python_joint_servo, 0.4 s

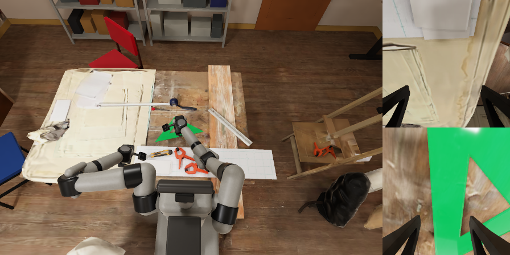R joints -24 -19 -26 -58 -86 17 -88, 538 73 35, 0 1 -100, 96 28 0, 59. L joints -39 95 -66 -135 -23 37 -58, 290 372 118, 0 26 -96, -100 2 0, 90. Camera -192 -17 1304, 52 1 -86, 3 -100 1
right.servo_j([-0.416, -0.336, -0.456, -1.018, -1.492, 0.296, -1.529])
right.gripper.move(0.059)
left.servo_j([-0.675, 1.666, -1.147, -2.353, -0.409, 0.649, -1.020])
left.gripper.move(0.090)

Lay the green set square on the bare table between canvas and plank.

right.servo_j([-0.524, 0.015, -0.727, -1.463, -1.188, 0.534, -1.737])
right.gripper.move(0.060)
